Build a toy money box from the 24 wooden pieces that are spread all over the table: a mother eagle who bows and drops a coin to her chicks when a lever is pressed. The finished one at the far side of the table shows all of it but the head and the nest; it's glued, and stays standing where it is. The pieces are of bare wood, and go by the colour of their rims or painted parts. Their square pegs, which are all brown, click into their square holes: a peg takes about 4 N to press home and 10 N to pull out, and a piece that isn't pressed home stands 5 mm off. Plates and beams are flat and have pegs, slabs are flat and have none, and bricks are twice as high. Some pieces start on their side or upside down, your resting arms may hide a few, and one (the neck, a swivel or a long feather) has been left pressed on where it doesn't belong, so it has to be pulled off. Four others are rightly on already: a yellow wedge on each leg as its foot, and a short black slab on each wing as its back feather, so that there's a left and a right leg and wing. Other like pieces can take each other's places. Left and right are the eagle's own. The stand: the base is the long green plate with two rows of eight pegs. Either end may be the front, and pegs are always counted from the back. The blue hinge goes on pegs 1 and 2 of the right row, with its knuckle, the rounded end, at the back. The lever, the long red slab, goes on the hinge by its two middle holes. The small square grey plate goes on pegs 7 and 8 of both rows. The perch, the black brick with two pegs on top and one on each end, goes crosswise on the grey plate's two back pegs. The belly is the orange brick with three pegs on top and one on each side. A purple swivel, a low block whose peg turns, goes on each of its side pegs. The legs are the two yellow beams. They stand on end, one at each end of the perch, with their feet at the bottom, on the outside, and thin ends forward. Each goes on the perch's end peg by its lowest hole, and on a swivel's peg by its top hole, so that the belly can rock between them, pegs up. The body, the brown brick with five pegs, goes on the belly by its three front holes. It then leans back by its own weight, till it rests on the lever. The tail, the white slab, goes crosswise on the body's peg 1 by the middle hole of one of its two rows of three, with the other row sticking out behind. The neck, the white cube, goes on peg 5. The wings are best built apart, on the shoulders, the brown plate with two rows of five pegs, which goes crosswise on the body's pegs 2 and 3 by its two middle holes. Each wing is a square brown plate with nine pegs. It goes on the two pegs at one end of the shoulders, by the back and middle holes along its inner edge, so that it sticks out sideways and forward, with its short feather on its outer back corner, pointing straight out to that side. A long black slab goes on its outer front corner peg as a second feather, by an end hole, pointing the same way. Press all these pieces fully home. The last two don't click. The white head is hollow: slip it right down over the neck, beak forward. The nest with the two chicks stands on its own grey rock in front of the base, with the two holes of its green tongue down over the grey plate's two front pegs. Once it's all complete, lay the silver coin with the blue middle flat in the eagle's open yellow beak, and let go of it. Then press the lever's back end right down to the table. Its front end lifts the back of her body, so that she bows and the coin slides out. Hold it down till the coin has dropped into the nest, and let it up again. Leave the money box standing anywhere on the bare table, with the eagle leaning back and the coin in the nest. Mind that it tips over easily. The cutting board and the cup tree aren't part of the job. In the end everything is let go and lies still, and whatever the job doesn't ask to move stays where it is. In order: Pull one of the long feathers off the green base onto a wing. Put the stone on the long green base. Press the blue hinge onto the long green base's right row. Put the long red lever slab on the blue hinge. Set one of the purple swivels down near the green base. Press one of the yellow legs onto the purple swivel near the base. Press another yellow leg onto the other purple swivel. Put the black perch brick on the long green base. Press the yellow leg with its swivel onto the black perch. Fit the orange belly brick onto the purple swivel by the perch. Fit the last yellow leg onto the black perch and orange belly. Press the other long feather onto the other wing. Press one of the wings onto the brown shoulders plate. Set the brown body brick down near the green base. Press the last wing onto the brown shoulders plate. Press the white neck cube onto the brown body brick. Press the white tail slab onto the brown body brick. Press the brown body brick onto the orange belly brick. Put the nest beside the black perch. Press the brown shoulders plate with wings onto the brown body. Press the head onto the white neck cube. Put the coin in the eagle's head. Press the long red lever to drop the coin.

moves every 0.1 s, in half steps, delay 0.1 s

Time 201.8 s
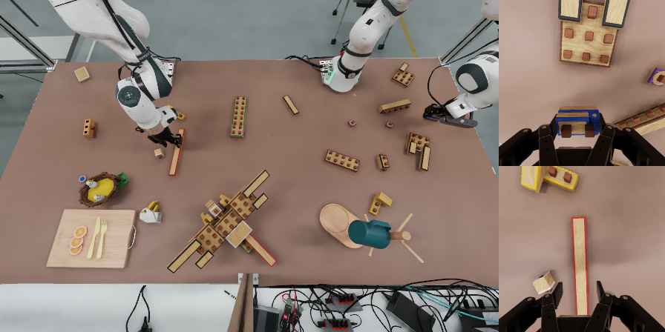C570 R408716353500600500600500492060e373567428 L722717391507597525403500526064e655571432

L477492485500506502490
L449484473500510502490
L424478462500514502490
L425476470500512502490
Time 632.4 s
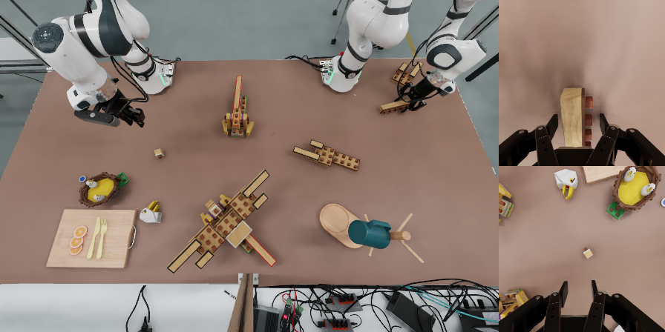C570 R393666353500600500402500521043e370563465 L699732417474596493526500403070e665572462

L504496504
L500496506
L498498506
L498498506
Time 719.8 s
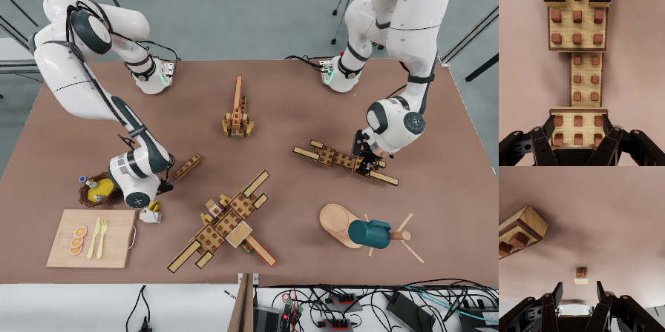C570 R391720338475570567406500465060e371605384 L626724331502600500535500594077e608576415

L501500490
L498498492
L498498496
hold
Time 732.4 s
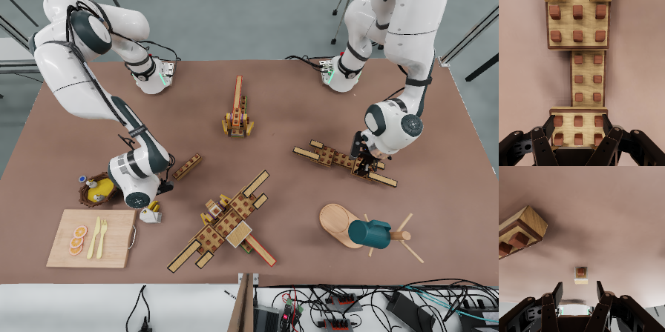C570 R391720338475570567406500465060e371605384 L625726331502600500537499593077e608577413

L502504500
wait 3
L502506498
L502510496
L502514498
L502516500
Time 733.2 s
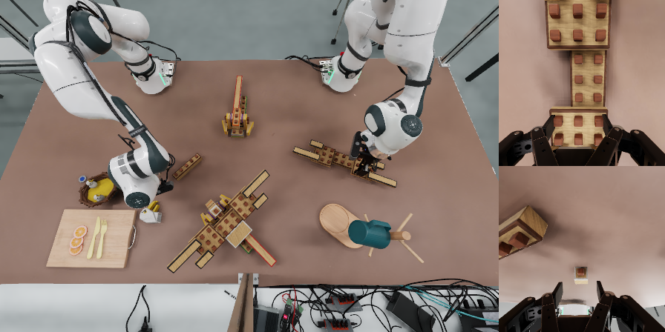C570 R391720338475570567406500465060e371605384 L625726331502600500536500593077e608578412

L504520502
L504524504
L504528506502502496490
L504530508
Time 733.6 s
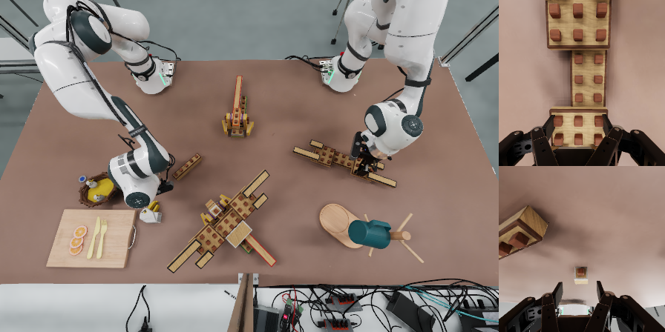C570 R391720338475570567406500465060e371605384 L625727331501600499536500593077e608578412

L505532510502500494490
L505534512504500494490
L505532514504500494490
L505532514504500494490
L505532514504500494490
L505532514504500494490
L505532514504500494490
L505532514504500494490
L505532514504500494490
L505532514504500494490
L504522508502500496490
L504512504502500498490
L502506502500500500490
L502498500
L502498500500500500514
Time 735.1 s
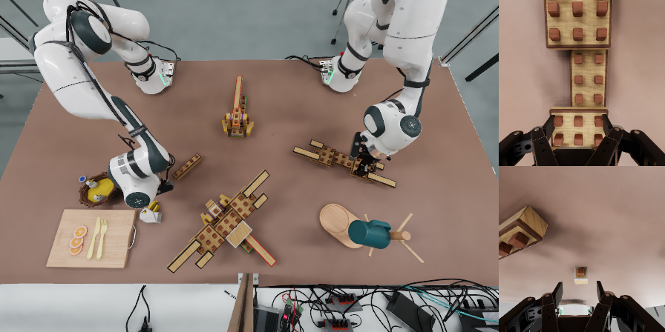C570 R391720338475570567406500465060e371605384 L625728331501600499537500593077e608578412

L502498500500500500512
L502498500500500500512
L502498500500500500508
hold
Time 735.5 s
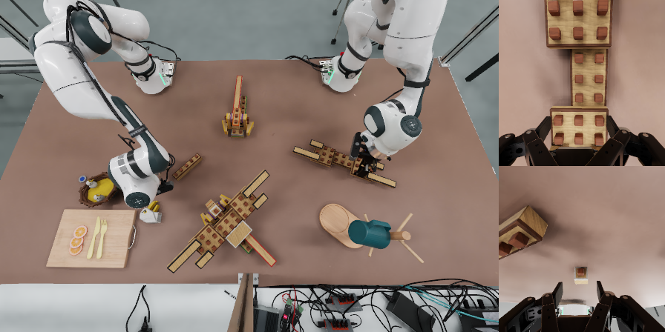C570 R391720338475570567406500465060e371605384 L626727330501600499537501593089e608578412

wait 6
L498494502
L498488502
L498476502
L498464502
L498448504
L496434508
L493422510
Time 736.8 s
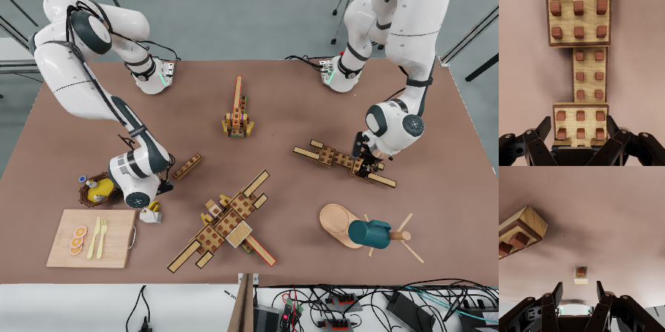C570 R391720338475570567406500465060e371605384 L626725329502600498538501592089e609577413

L491418514
L491438516
L491460518
L493480520
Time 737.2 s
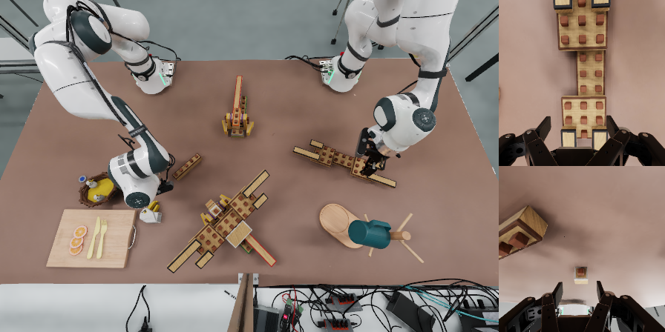C570 R391720338475570567406500465060e371605384 L626716328502600498539501592089e612573418

L495492522
L497496522
L495496520
L495494514
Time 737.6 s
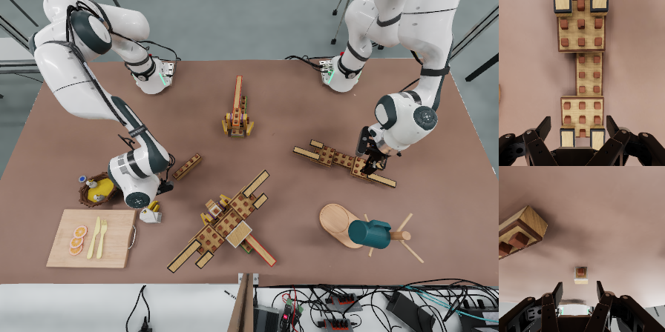C570 R391720338475570567406500465060e371605384 L626714329502600499538501593089e613572420

L498492508
L500492502
L502496498
L500498498
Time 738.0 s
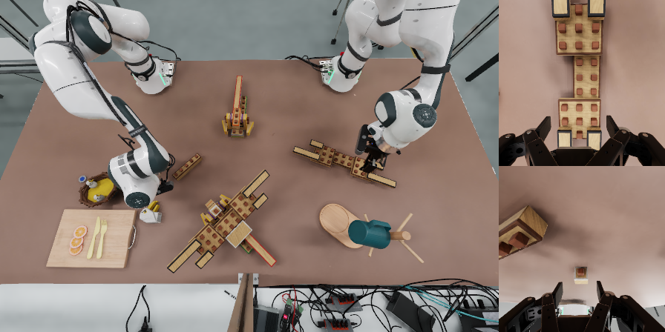C570 R391720338475570567406500465060e371605384 L625713331501600499537500593089e614571421

hold
L502504498
L502504498
L500504498
L500504498
L500504498
L500504498
L500504498
L500504498
L502502498
L502502496
L504502496
L504502496
L504502496
R493518516500498500500 L502502496
R488532529500494500500 L502502496
R486536531500494500500 L502500496
R484542535498492500500 L502500496
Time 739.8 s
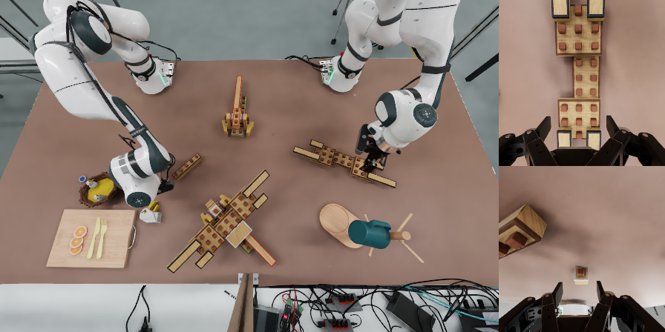C570 R391720339475570567406500465060e371606384 L625714331501600499537500593089e614571421

R482540535498492500500 L502498494
R482536533496492500500 L500498494
R485528527496492500500 L500498494
R485520525496494498500 L498498496
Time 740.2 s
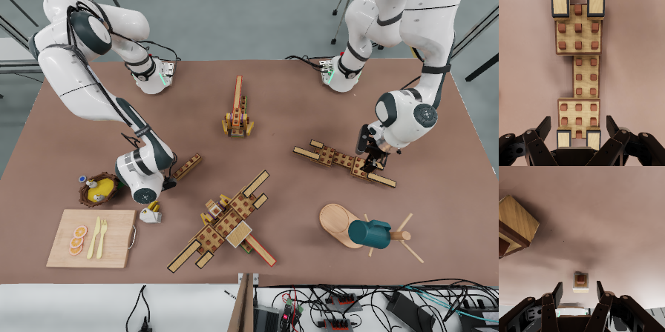C570 R389726343472570566407500462060e371606384 L626714331501600499537500593089e614571421

R485516521496494498500
R485512521496494498500
R485510519496494498500
R485510519496494500500
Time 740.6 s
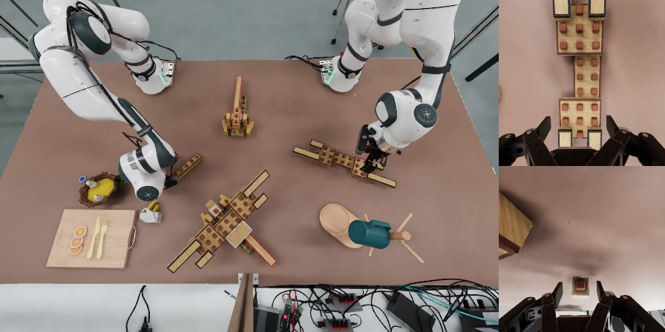C570 R389730345472570566408500461060e371606384 L625713331501600499537500593089e614571421

R485508521496494500500
R487506517
R489502515
R489498511
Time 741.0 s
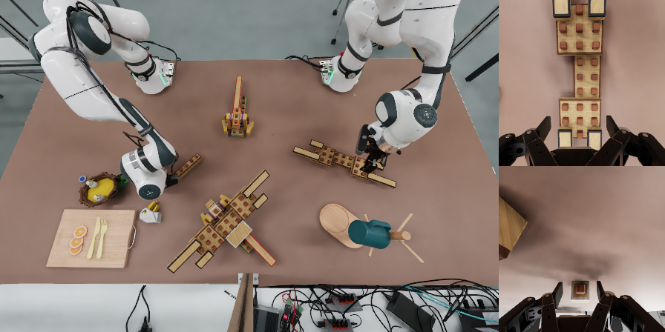C570 R388731347471569566409500459060e371606384 L625713331501600499537500593089e614571421

R489496509
R489496509
R489496509
R489494511
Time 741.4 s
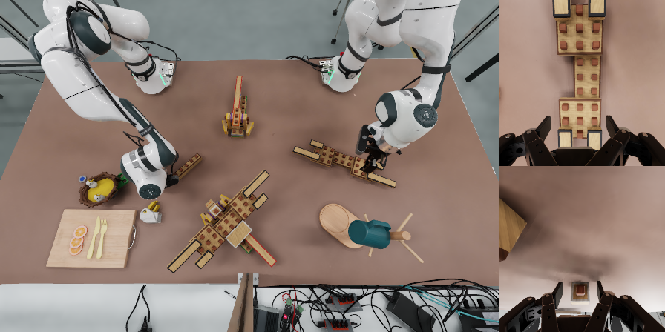C570 R388732347470570565409500459060e371605384 L625713331501600499537500593089e614571421

R489492511
R491492510
R496496506
hold
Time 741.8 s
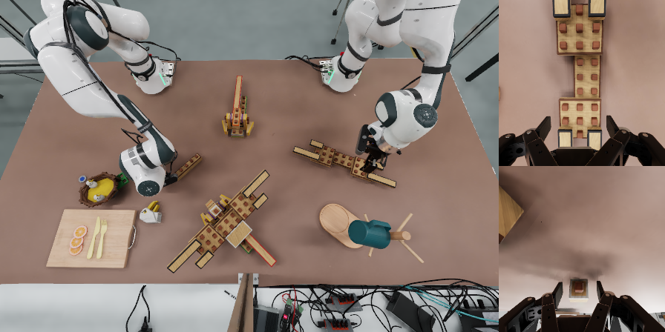C570 R387731348470571564409499458060e371603386 L625713331501600499537500593089e614571421

hold
R500504496
R500504496
R502504496
R502504496
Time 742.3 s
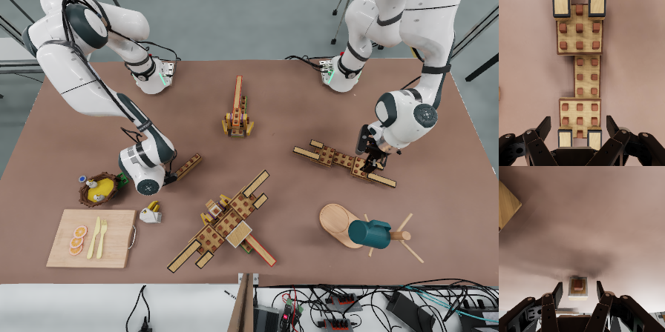C570 R386730349470571564409499458060e370602386 L625713331501600499537500593089e614571421

R504504496
R504504496
R504504496
R504504496
R504504496
R504504496
R504504496
R504504496
R502504496
R500502498
R500502498502502500460
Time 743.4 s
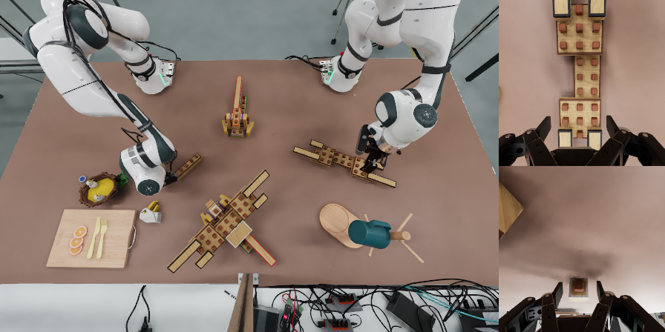C570 R387731348470571564409499458060e371602386 L625713331501600499537500593089e614571421

R500500500502502500460
R500498502502500500460
R500496504502500500460
R500494504502500500469
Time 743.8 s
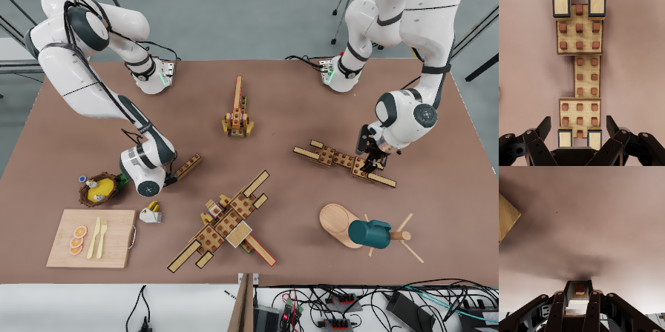C570 R387732348470571564409499458031e371603385 L625713331501600499537500593089e614571421

R500494504502500500469
R500496502500500500469
R502496502
hold
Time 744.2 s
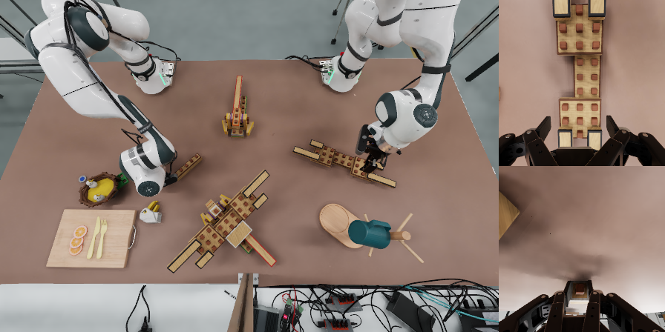C570 R387731348470571564409499458031e371603385 L625713331501600499537500593089e614571421

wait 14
R500500504
R500496504
R500490504
R500476504
R500462504
R502448504502498494490
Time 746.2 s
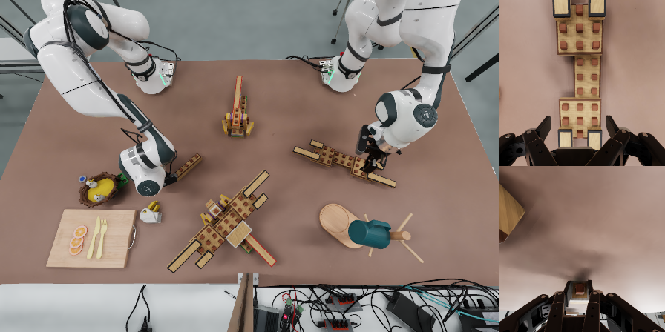C570 R387730347469571563409499458031e371602386 L625713331501600499537500593089e614571421

R504438504505496488490
R506442500507490476490
R506452498510484464490
R508464496512480457490
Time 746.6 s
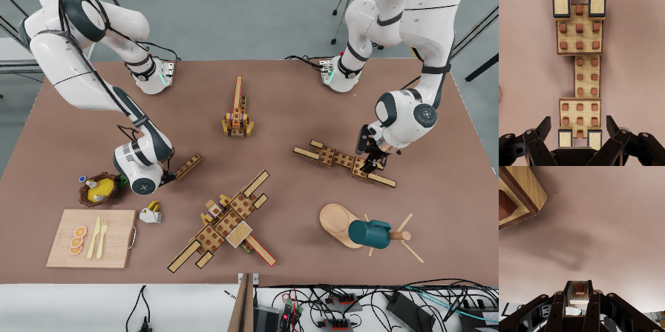C570 R388722347471572563411505454031e370598388 L625713331501600499537500593089e614571421

R510472495512478455490
R514480491512478453490
R519482487510478452490
R523486481509476450490
